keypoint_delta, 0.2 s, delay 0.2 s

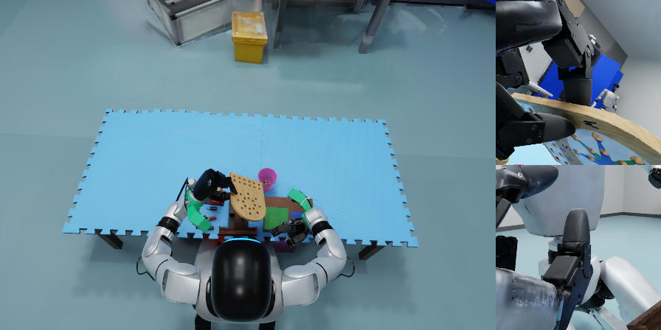R 113 950 335, -69 -56 -46, -65 76 5, 28, tips 6 68 126, 3 105 119, -42 46 51. L -21 861 425, 93 37 -3, -37 89 -26, 8, tips -3 -82 125, -4 -97 120, -46 -48 60. Camera 1105, 2 85 52, 100 -2 0

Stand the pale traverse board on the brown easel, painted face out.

R501501498503493503494503503t500500500i500500500 L474518524519448518504464524i500500500
